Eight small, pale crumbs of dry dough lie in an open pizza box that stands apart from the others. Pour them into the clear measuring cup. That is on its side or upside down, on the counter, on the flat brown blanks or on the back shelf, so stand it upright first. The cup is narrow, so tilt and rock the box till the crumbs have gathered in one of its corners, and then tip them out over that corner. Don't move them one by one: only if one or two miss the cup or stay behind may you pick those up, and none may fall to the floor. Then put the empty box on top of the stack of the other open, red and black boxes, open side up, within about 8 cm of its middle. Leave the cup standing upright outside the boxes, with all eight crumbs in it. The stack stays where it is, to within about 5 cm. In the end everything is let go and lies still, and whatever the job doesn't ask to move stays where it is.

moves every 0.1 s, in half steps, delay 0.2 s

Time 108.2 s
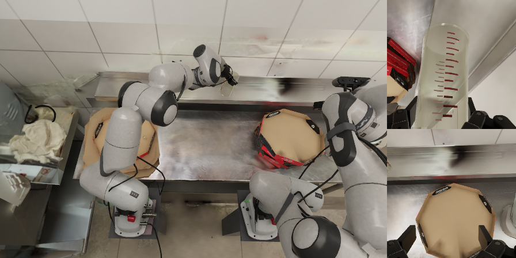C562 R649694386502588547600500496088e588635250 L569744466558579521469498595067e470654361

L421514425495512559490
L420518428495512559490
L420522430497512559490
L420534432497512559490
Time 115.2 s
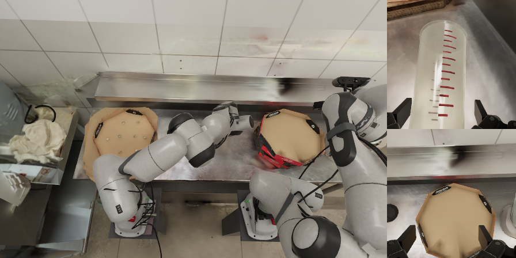C562 R649694386502588547600500496088e588635250 L528817419432571520527499596088e507689344

L495496495489500469500
L491492495485500460500
L487488494483498454500
L486486490480500451500
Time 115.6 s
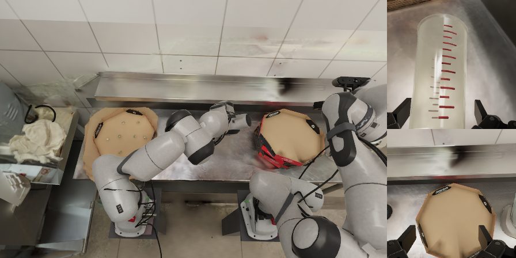C562 R649694386502588547600500496088e588635250 L528818419440577519528498596088e505684346

L486486488480500449500
L488486486480500449500
L488488486480500449500
L488492488480502449500
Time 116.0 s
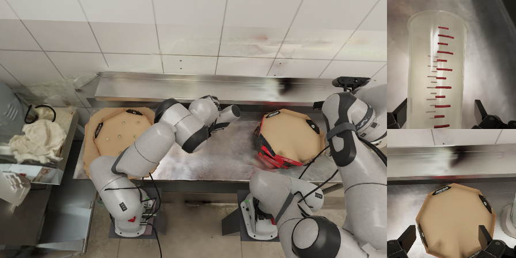C562 R649694386502588547600500496088e588635250 L528817420461591513527498596088e496672351

L488496490482502448500
L489498494482502448500
L489502496484502450500
L490502500484502450500
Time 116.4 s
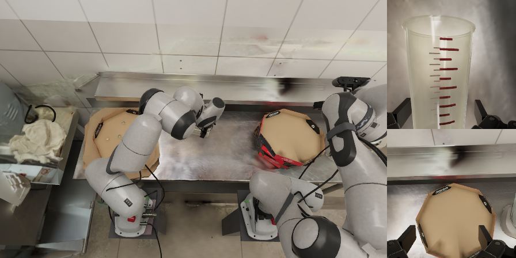C562 R649694386502588547600500496088e588635250 L527817419486599504527499596088e484664358

L490504502484502450500
L490506504486502452500
L493510507487502454500
L495516507490502461500
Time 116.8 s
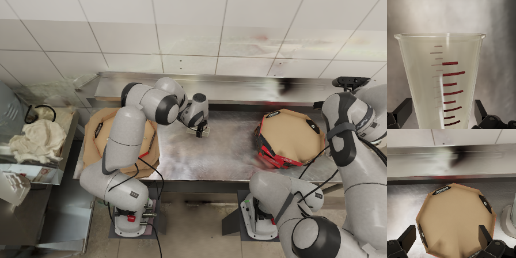C562 R649694386502588547600500496088e588635250 L526816418512599496527501596088e467662367

L501522508491500469500
L505524507495500481500
L511524506496500488500
L513522506499500494500
